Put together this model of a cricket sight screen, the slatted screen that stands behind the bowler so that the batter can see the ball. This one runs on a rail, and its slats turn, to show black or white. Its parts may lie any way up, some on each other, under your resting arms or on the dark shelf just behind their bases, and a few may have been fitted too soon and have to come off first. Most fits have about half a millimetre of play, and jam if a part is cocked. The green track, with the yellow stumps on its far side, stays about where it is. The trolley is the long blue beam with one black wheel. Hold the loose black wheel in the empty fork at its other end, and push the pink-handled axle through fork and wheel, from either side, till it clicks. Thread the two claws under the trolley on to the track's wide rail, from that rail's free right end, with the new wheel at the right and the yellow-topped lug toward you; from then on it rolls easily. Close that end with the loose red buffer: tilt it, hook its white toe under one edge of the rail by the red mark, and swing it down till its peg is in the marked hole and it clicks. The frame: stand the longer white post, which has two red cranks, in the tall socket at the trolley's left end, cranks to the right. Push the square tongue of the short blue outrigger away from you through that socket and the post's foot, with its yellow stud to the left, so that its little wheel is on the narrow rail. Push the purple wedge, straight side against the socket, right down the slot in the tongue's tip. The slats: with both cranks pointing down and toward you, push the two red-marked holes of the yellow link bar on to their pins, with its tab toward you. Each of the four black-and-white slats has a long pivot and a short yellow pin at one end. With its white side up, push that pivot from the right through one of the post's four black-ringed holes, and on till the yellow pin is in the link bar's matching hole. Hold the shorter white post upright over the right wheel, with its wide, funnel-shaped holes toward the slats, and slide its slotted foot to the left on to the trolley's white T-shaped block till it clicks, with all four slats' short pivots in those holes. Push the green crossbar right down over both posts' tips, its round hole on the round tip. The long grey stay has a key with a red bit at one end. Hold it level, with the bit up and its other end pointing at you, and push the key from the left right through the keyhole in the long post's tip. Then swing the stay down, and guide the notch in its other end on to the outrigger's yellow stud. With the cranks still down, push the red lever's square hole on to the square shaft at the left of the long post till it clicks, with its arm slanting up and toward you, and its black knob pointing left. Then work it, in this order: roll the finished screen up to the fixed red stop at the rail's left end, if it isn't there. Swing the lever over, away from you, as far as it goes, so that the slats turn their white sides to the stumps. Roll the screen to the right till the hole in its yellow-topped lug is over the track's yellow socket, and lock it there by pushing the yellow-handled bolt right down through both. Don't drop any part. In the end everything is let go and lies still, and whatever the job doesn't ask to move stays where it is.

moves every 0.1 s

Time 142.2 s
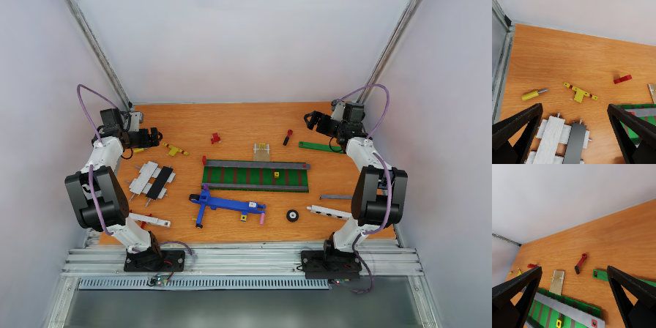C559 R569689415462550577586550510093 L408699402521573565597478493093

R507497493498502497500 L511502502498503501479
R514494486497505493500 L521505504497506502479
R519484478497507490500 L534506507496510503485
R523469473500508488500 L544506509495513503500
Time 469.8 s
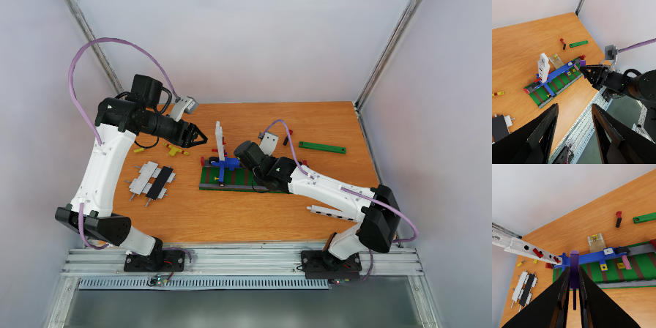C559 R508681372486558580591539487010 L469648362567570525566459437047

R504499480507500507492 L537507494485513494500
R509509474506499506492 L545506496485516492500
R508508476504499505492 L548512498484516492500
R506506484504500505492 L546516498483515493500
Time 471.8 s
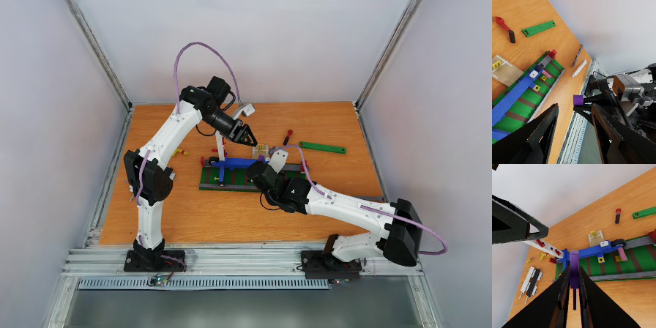C559 R512682361480550584587548492010 L507668372577560481535434433047

L503516487491504499500
L503513487492504499500
L503510487492504499500
L503507487493504499500
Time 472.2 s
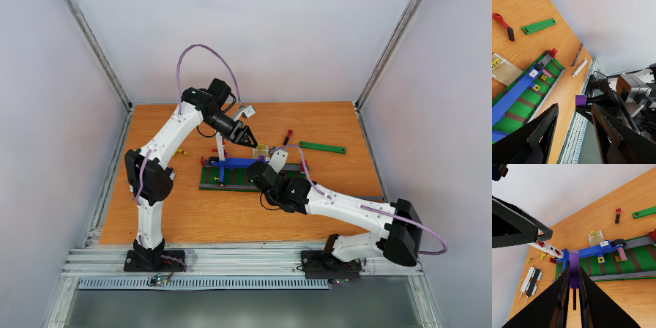C559 R512682361480550584587548492010 L507670372577560480535434434047

L502508487493504499500
L502508487493504499500
L502507487493504499500
L501507488493503500500
L501506491494502500500
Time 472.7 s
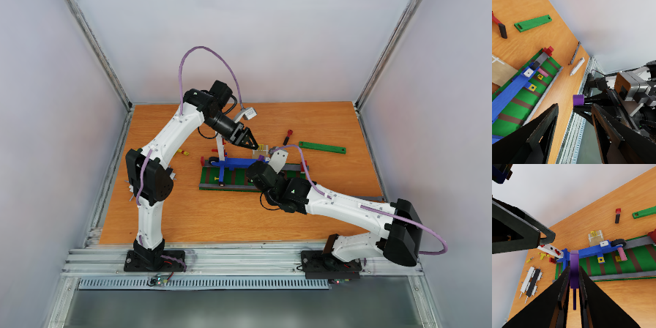C559 R512682361480550584587548492010 L508671370578558476532431435047

L499505494495501501500
L498503497497500501500
L498501499
hold
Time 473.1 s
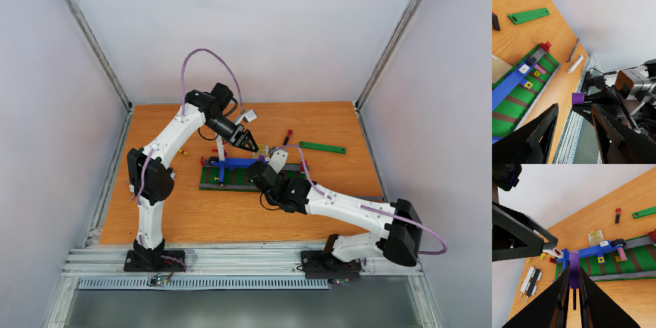C559 R512682361480550584587548492010 L508672369577558474532429437047

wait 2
L503501499502500501500
L507503497504499501500
L510504494505500501500
L512503493506500501500
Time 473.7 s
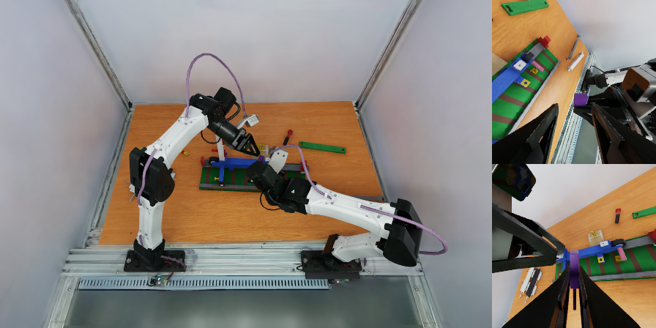C559 R512682361480550584588548492010 L510676367576558471532428439047

L511495497508499500500
L509491500509498499500
L508491502508497499500
L507493502507497499500
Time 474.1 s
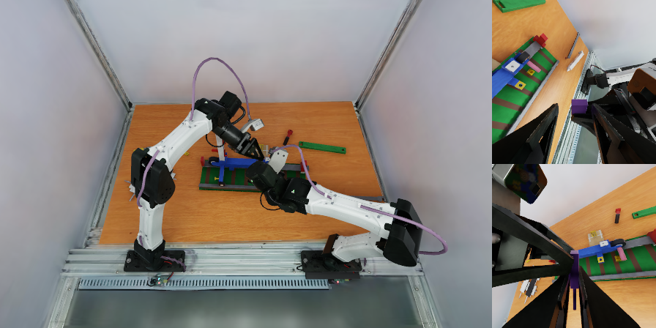C559 R512682361480550584588548492010 L513678365575559470531429437047

L506493503507497499500
L506493502507497499500
L505492502507498499500
L505491501507498499500
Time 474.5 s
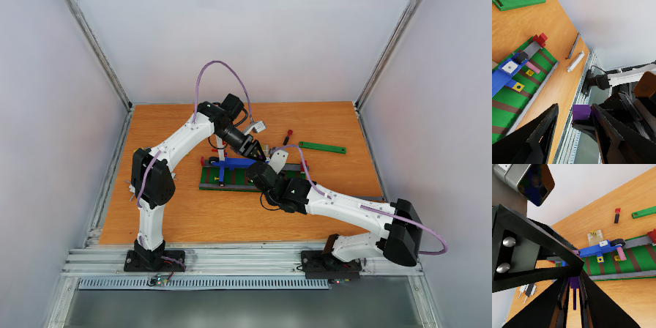C559 R512682361480551584588547492010 L515680364575559471532428438047

L503490501506498499500
L502490501506498500500
R499498500 L500489501506498500500
R499498500 L500489501506498500500
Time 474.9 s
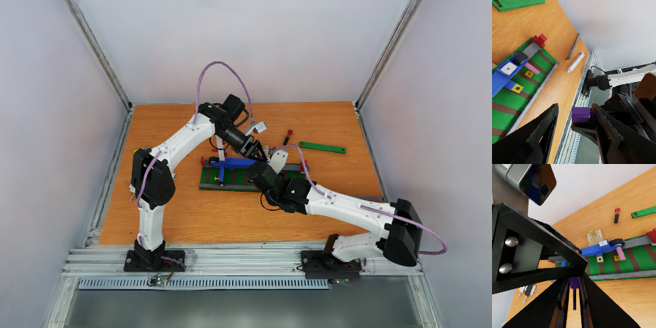C559 R512682361480551584588547492010 L516680364576559471531429437047

R499498501 L500489501506498500500
R499498501 L500489501506498500500
R499498501 L500489501505498500500
R499498500 L500492502504499499500
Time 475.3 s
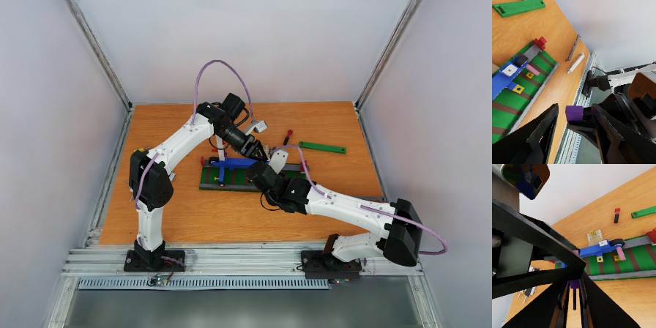C559 R512682361480551584588547492010 L516678364576560474532431435047

R499498501 L500497504
R499498501 L500501504
R499498500 L500503503
L500503503
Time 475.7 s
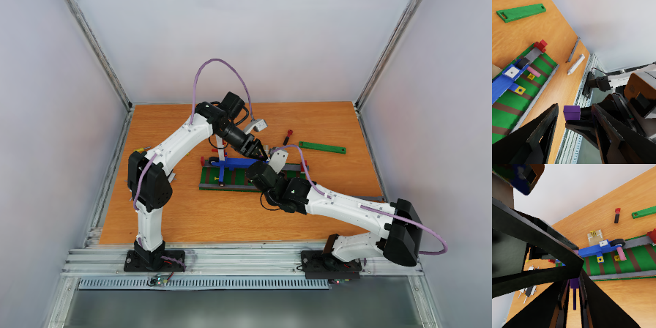C559 R512682361480551584588547492010 L516677364576560475532432434047

L500502502
L500503502
L500503501
L500503501
L500502501
L501503500
L501502500
L501502500
L500502501
L501502500
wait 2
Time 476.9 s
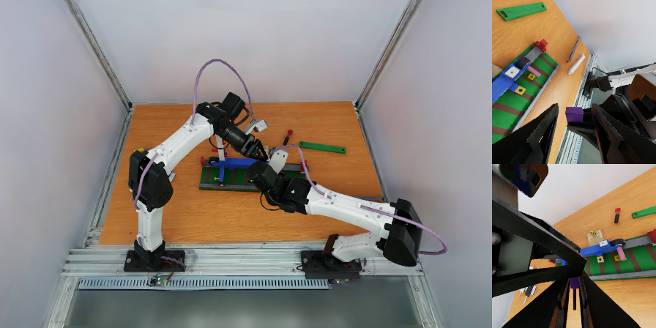C559 R512682361480551584588547492010 L516678364576560475532432434047

hold
hold
L500499500500500500463
L500499500500500500463
L500498500500500500475
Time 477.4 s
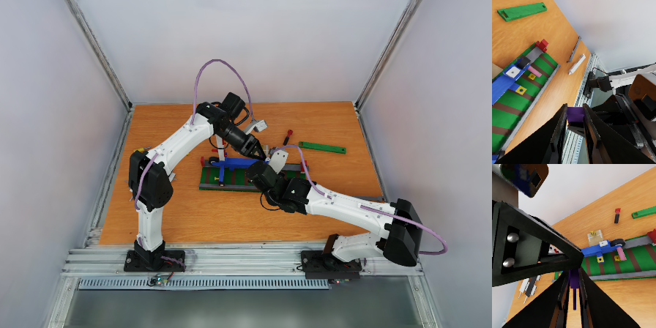C559 R512682361480551584588547492010 L516678364576560475532432434021

L500498499500500500490
L500498499500500500490
L500498499500500500490
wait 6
R500499500501500500516
R500500500500500500516
R500500500500500500514
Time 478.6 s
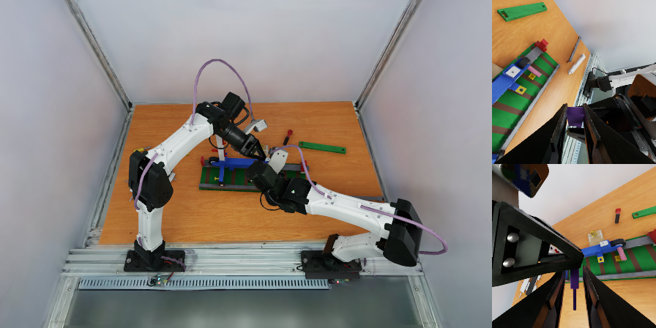C559 R512682361480550584588548492023 L516678364576560475533432434021

hold
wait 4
R505498492500502499500
R510495484499503498500
R513492475498502496500
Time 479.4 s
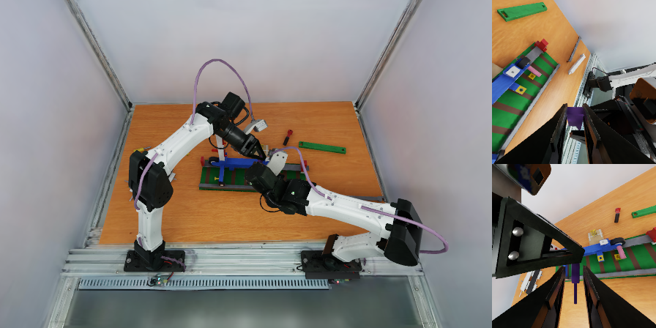C559 R512681359480551584588547493024 L516678364576560475533432434021

R517490472498502495500
R520489471496498491500
R522492471495495487500
R533492484492494483500
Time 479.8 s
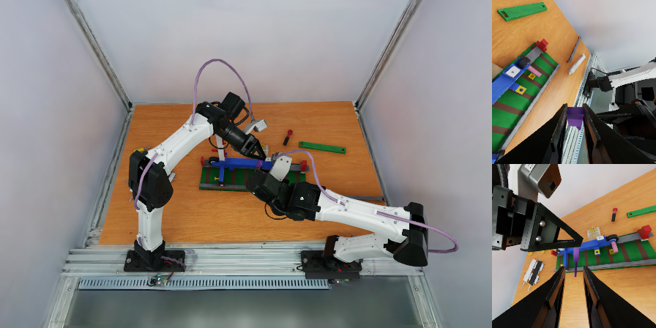C559 R514675350479553582590544495024 L516678364576560475533432434021

R544493495491494481500
R545496502491494481500
R547500505490492481500
R544503503489488481500
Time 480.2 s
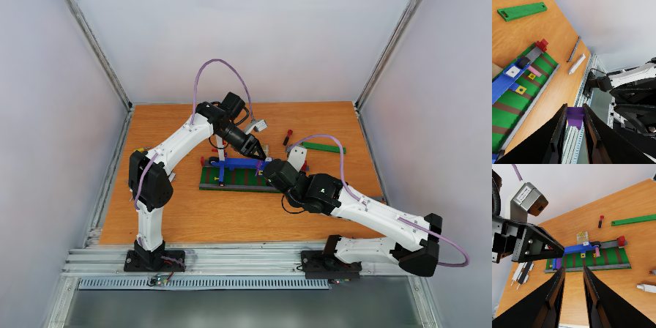C559 R527670353484559579594533494024 L516678364576560475533432434021

R544504504489487481500
R544502503491485483500
R541500500492483484500
R536501498493482486500
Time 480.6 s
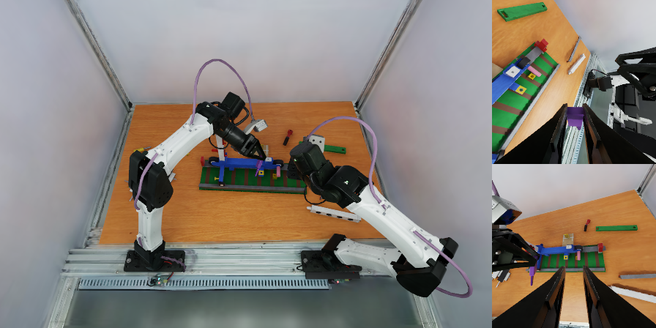C559 R541668356489564576597522496024 L516678364576560475533432434021

R534498498496481487500
R532497498498480488500
R524498497499481490500
R524498500501484490500
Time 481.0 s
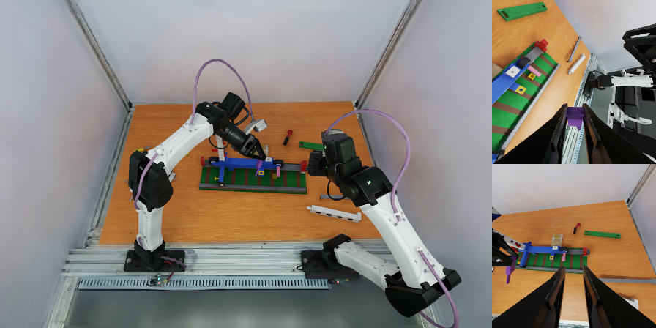C559 R557665358490566575599511504024 L516678364576560475533432434021

R524499504503486490500
R519501504503488492500
R515509507502490494500
R506518509500490495500
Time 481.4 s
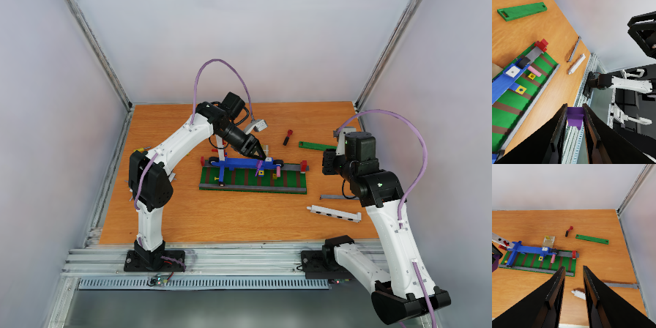C559 R566664359492564577600503507024 L516678364576560475533432434021

R500521508499491497500 L494492502502501499490
R497518506498493498500 L489484503504502498490
R493511504499493500500 L483471506509502496490
R494508504499494500500 L477462508512503494490
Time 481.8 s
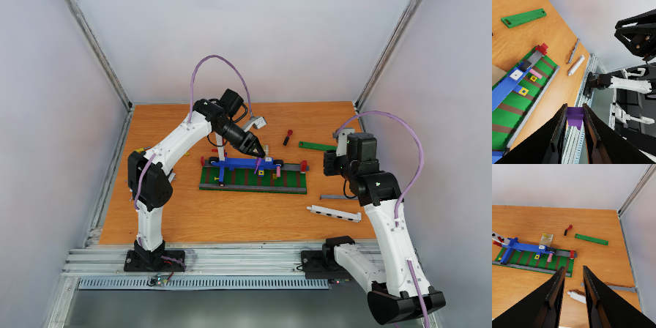C559 R567666360492564576599501510024 L514674366577560478531435431021

R494509503499495501500 L477464507512503494490
R494510502498496501500 L474462506514503494490
R496509502498497501500 L472462505515504494490
R498507501 L472464505515504494490
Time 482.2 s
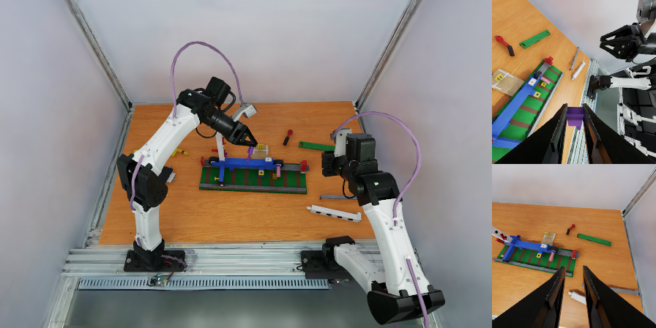C559 R566668361489564576599501514024 L507663370580558486527444422021

R499503501 L467465508517505494490
L465468508519505494490
L469474505517505496490
L467477507519505496490
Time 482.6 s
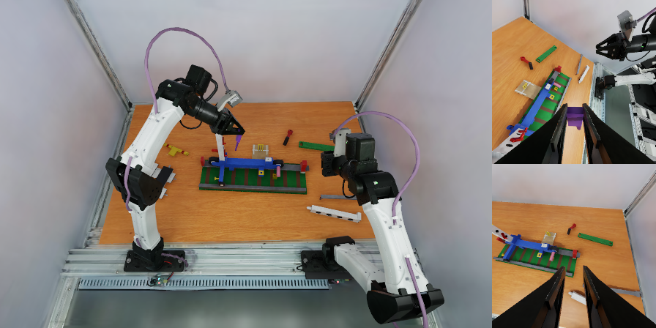C559 R566668361488565575599502515024 L498655375583556495524457413021

L466476508521506497490
L471481506517506497490
L468483509519506498490
L466488509520507498490
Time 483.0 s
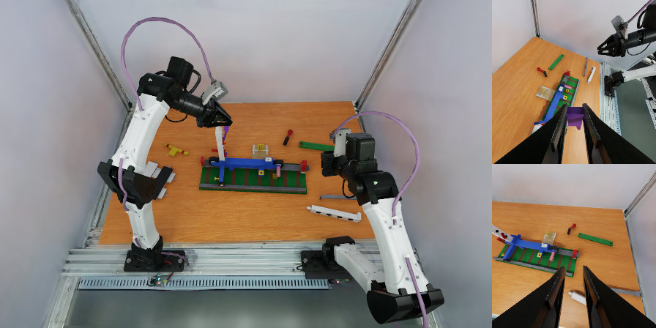C559 R566668361488565575599502515024 L489649379584555503521472406021

L473493507516506499490
L469495511518506499490
L468495512520507500490
L474495509517507499490
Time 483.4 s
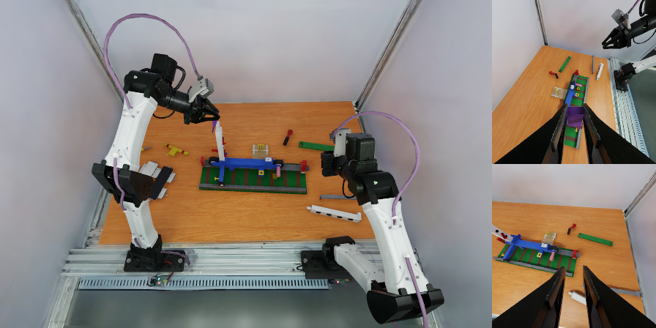C559 R566669361488565575599502515024 L478647384584553511518492402021

L469499514518507500490
L469505516518508500490
L474508515515508500490
L471515521515507500490
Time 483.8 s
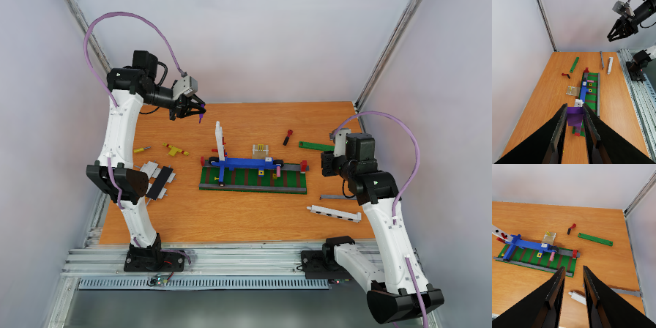C559 R566669361488565575599502515024 L468645389584551518514512402021

L471519523515508500490
L473519523515507499490
L472524526513507498490
L474528528513507497490
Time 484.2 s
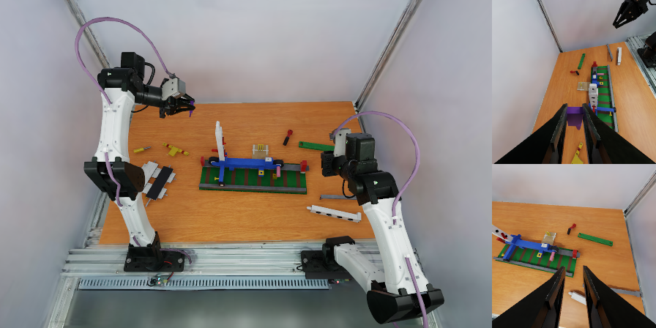C559 R566669361488565575599502515024 L459648396584549523510528405021

L476532530512507496490
L480540532509506495490
L485545531506506493490
L491546529504506492490
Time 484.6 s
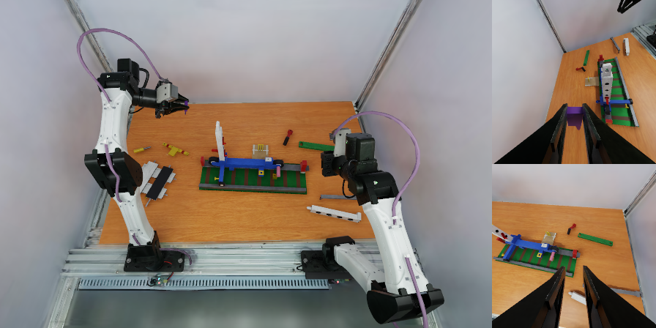C559 R566669361488565575599502515024 L452657404586544524507537407021

L501548525501506491490
L508549521498506490490
L513547517495506490490
L513536513496505491490
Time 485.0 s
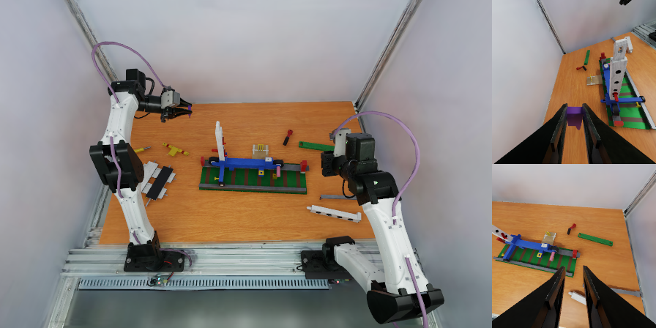C559 R566669361488565575599502515024 L453669410590539522506537407021

L515532508494504492490
L518528501493504493490
L519526499492504493490
L518524498492504493490
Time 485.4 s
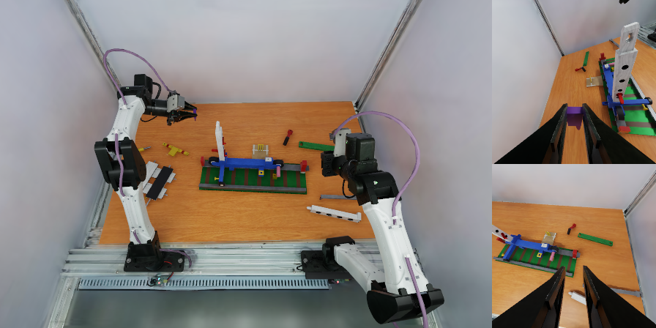C559 R566669361488565575599502515024 L456675412592535519505536407021

L514522498492503494490
L512522498491503494490
L511522498491502495490
L511522498490502495490
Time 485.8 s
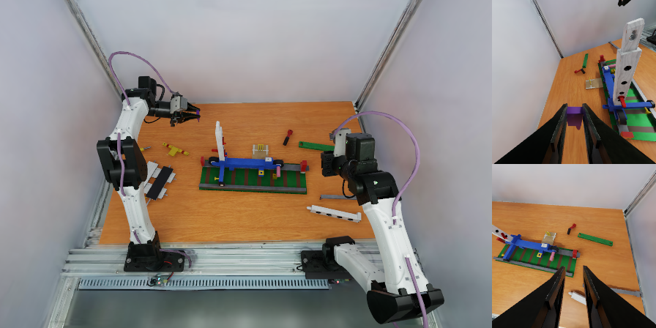C559 R566669361488565575599502515024 L458676412593533517505536407021

L512524497490502495490
L511522497490502495490
L509520497491502496490
L507517497492502497490
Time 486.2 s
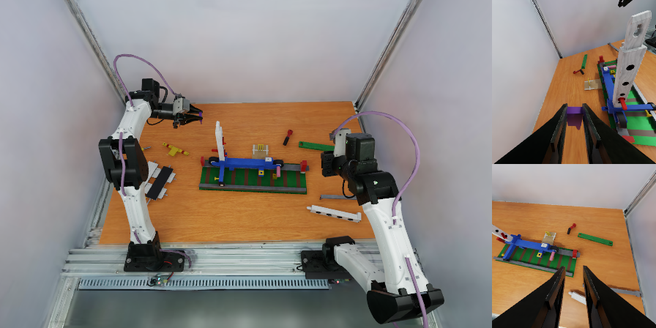C559 R566669361488565575599502515024 L460679412593532516505533406021

L506516497492502497490
L505515497492502497490
L505515497492502497490
L505514497492502497490
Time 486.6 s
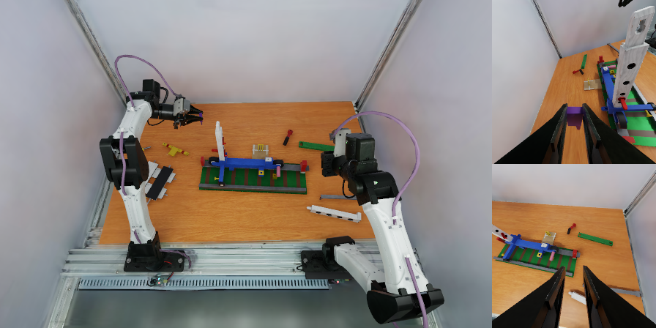C559 R566669361488565575599502515024 L460681412594532515505531405021

L505511497494502497490
L504506497496501498490
L502500497
L500498497
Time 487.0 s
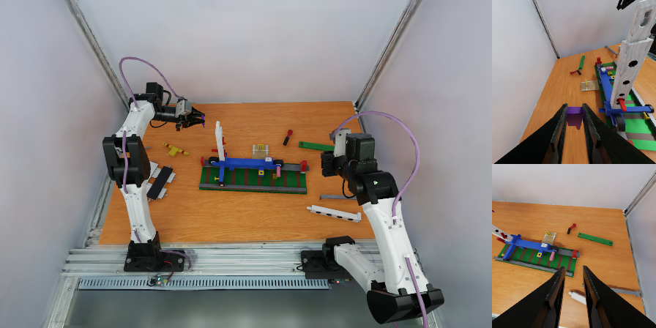C559 R566669361488565575599502515024 L462683412595530512504527404021

L499498498
L499499498
L499498499
L499498499
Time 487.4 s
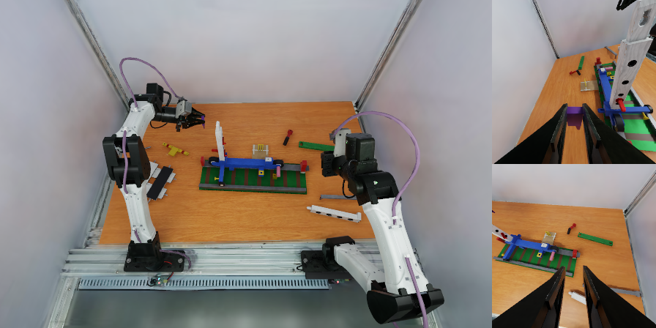C559 R566669361488565575599502515024 L462684412595530512504526404021

L499497499
L499497500
L499496500
L499495500
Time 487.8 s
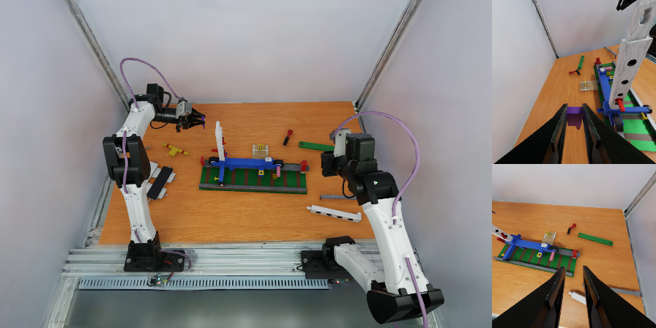C559 R566669361488565575599502515024 L462684411595530512504525403021

L499495500
L510505496498501499490
L520516492494503498490
L528526489491504496490
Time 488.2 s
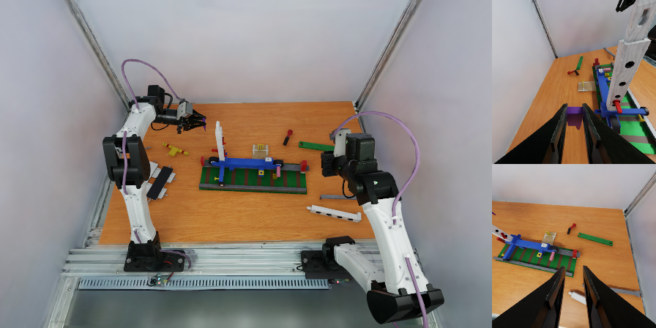C559 R566669361488565575599502515024 L464686409595530510503522402021

L535529486490506496490
L534529485490505496490
L524518491493504497490
L518513493495502497490
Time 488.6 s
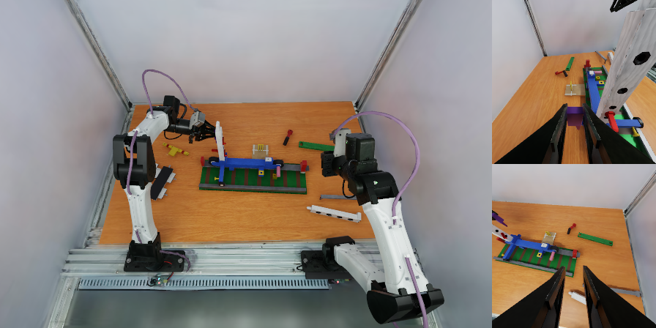C559 R566669361488565575599502515024 L474694404596528501499510400021

L515508495497502497490
L515512492496502497490
L517511491497503497490
L514506494499503498490
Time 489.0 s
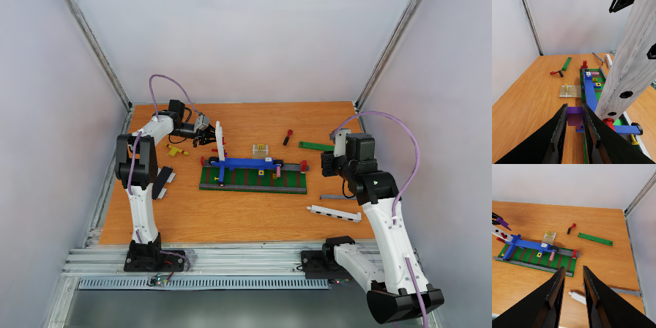C559 R566669361488565575599502515024 L477698401596526498497504400021

L509506497
L505506499
L504508499
L503510498500501499490
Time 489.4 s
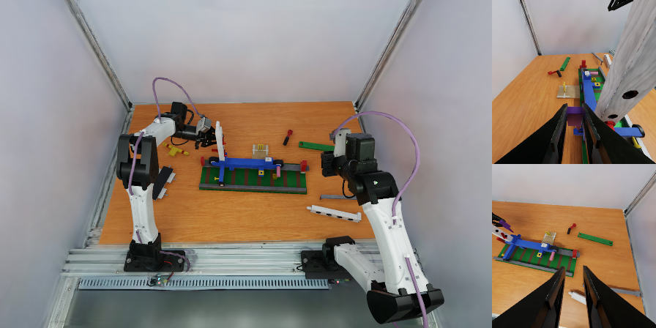C559 R566669361488565575599502515024 L479700400597526498497504400021

L503509498
L503510498
L503512497499501499490
L503510498
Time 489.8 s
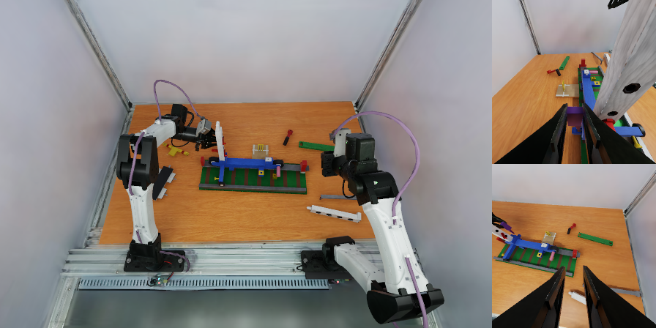C559 R566669361488565575599502515024 L479702400597526498497504400021

L504507499
L504506500
L504506500
L503506499
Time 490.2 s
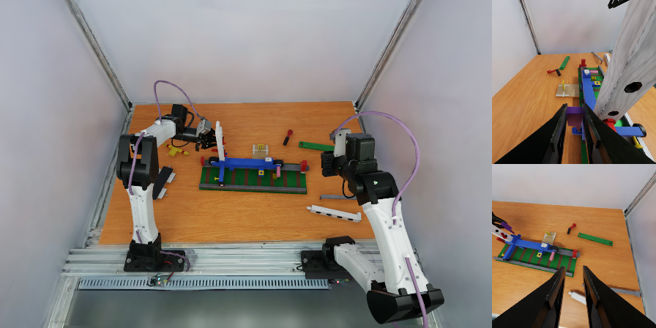C559 R566669361488565575599502515024 L479702400597526498497504400021

L503506499
L503506499
L502506500
L501506500
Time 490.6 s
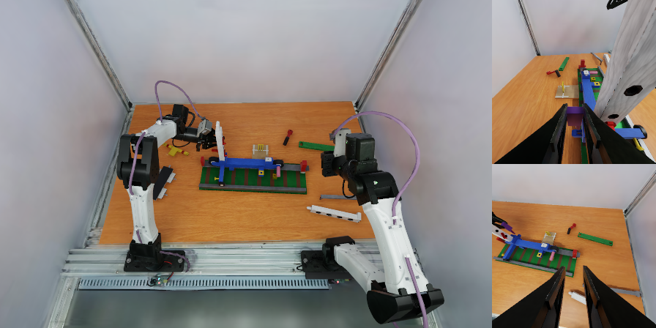C559 R566669361488565575599502515024 L480702400597525497496505400021

L500506501
L499506501
L499506501
L499504500
